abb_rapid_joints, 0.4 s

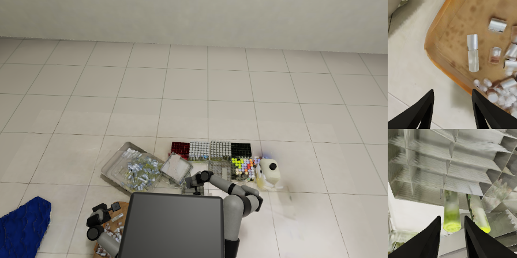R joints -28 31 -63 -99 -92 -39 -52, 369 -5 81, 25 11 -96, -29 96 4, 27. L joints 45 8 72 -124 -34 -29 -89, 141 485 123, 29 0 -96, -84 -49 -26, 45. Camera -159 -18 1471, 57 2 -82, 5 -100 2
T_ROB_R: MoveAbsJ [-27.6,30.9,-63.5,-98.5,-92.2,-38.5,-51.9], vmax, fine, tool0;
T_ROB_R: g_MoveTo 27.1;
T_ROB_L: MoveAbsJ [45.5,7.9,71.8,-124.0,-34.3,-29.3,-89.3], vmax, fine, tool0;
T_ROB_L: g_MoveTo 44.6;

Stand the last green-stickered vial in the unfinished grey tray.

T_ROB_R: MoveAbsJ [-31.2,35.1,-63.2,-105.8,-83.4,-37.5,-58.3], vmax, fine, tool0;
T_ROB_R: g_MoveTo 26.8;
T_ROB_L: g_MoveTo 44.3;
